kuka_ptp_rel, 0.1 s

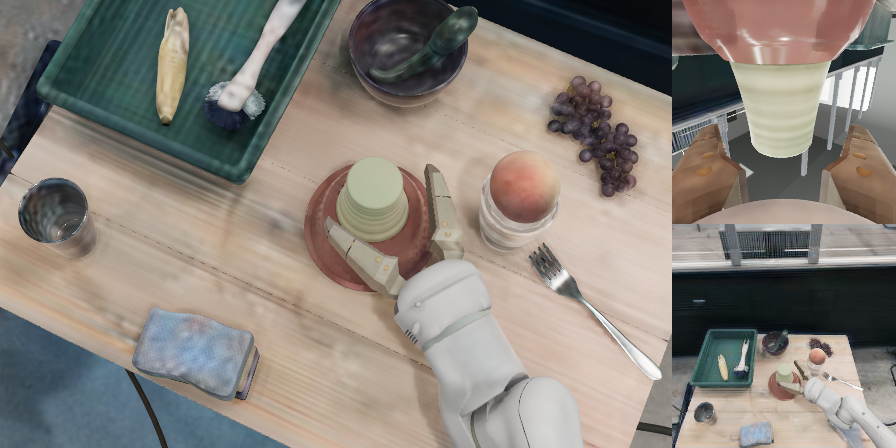R joints -53 88 79 89 42 22 53, 547 -22 138, 60 80 5, -80 60 1, 110. Camera 208 -121 1101, 29 13 -95, 41 -91 0

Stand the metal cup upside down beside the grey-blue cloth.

PTP_REL {A1 -1.18, A2 -2.47, A3 0.70, A4 1.33, A5 0.92, A6 -0.13, A7 1.44}
GRIP(110.0)
